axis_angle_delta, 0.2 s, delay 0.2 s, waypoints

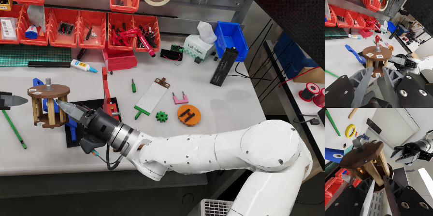R 430 142 251, 38 91 17, -60 10 80, 19. L 391 231 282, 48 -64 -61, -43 -77 47, 21. Camera -15 -8 858, 60 -15 -79, 0 -98 18

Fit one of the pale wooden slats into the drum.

right position: 0.0 0.0 -0.1; rotation: 0.47 0.88 -0.08 0.2; gripper: 0.0
left position: 3.2 -0.5 3.9; rotation: -0.53 -0.27 -0.81 15.6; gripper: 2.8
